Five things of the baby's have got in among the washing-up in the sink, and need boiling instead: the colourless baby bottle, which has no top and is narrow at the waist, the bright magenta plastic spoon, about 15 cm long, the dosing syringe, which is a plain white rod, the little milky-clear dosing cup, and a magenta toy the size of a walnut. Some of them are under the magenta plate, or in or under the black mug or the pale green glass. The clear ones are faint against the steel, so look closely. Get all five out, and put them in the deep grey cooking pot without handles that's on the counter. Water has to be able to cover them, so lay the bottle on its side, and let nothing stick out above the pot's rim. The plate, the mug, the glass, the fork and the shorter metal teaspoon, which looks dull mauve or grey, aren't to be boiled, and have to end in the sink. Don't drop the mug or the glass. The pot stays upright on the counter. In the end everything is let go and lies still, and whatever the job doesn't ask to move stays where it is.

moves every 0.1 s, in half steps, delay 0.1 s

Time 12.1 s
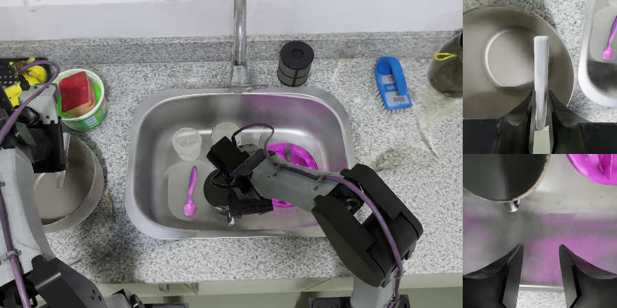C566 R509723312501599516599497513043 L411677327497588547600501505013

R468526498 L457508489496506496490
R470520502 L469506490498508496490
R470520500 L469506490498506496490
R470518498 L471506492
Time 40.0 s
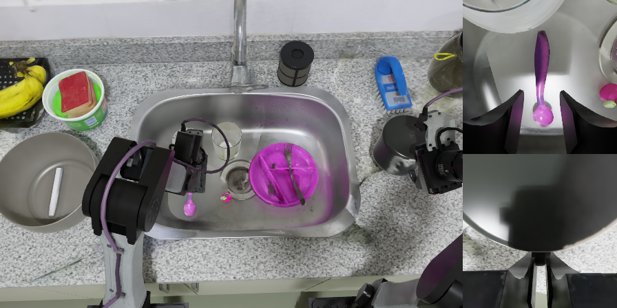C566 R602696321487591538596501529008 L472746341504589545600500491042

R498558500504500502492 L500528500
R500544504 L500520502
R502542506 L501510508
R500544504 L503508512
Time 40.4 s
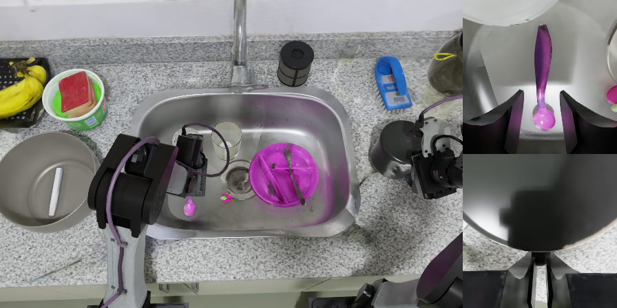C566 R602700321488591540596500529008 L471750340504590543600500491042

R496548502502498504492 L501512510
R494552498 L501514508
R494554496 L501514508
R494554498 L501512510
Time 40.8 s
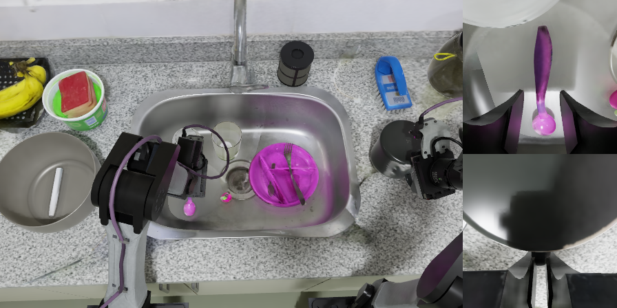C566 R603702321488590542596500529008 L471753340504590543600500491042

R494550498 L501506512
R494544498 L501500512
R492538495 L501496512
R492538495 L501498510
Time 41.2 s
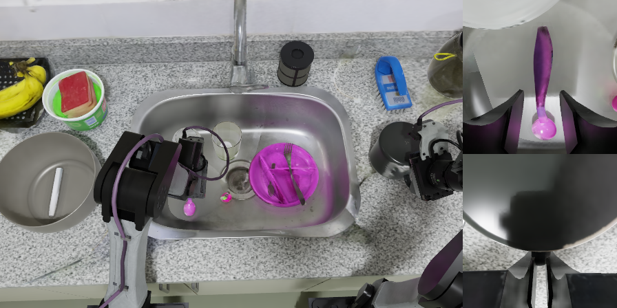C566 R603703321488590542596499529008 L471754340504590543600500491042

R492538493 L501498508
R492538493498498504492 L501498508
R492532493 L502498506
R496518496 L500500504
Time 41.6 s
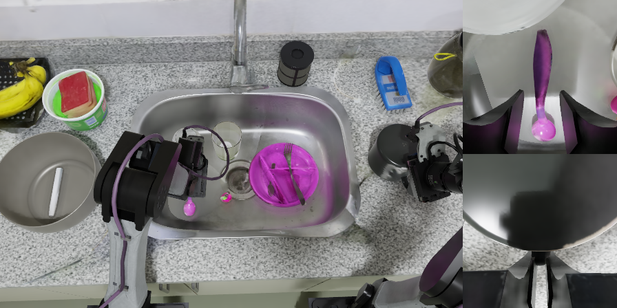C566 R602707321486590542596501529008 L472753341504590544600500491042

R498508500
R498506496
R496506494
R496506494
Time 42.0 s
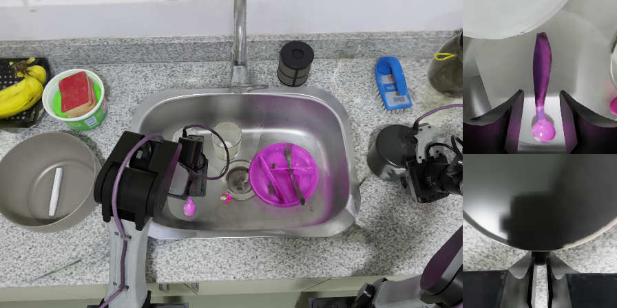C566 R602707322487589543596500530008 L472754341504589544600500491042

R496506494
R497504492
R497504492
R497504492
R497504492
R497504492
R497504492 L502500500500502500460
R497504492 L502500500500502500460
R496504494 L500500500500502500477
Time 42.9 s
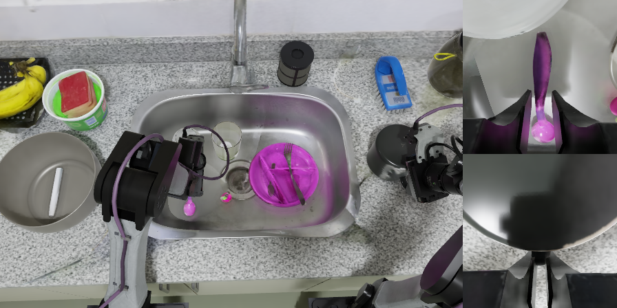C566 R602707322487589543595500530008 L472754341504589544600500491016

R496504494 L500500500500502500485
R496504494 L500500500500502500485
R496504494 L502500500500500500485
R498504494 L501462488502500498490
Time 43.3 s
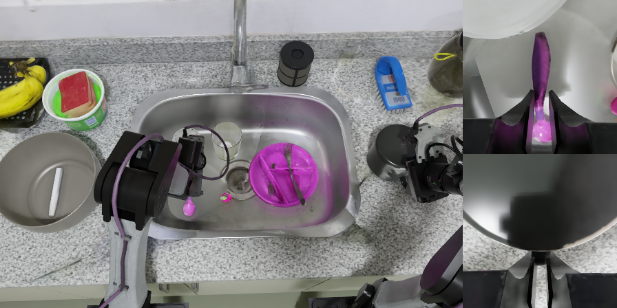C566 R602707322487589543595500530008 L472754341504590544600500490016

R498504496 L500424478
R498502496 L494380466510498497490
R498502496 L493350461514496495490
R498502496 L487348453518492495490
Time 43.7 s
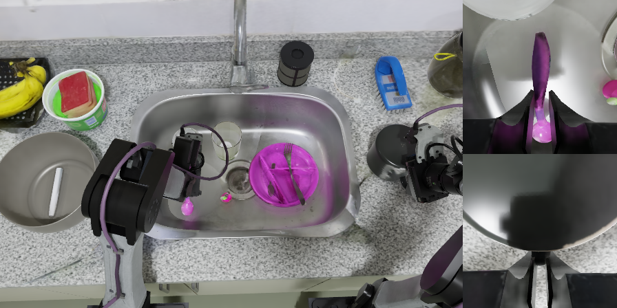C566 R602708322486589543595500530008 L471739340506586551600499490016

R498502496 L482362443514488495490
R498502496 L471376432512486495490
R498502496 L463380429510482497490
R498502496 L451382430508480499490
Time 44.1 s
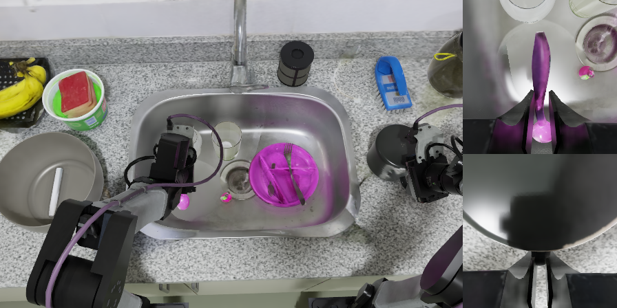C566 R602708322486589543595500530008 L470715335509577563600495492016

R498502496 L443384434506480500490
R498502496 L425396432498480504490
L416402434491484507490
L408404443485490511490
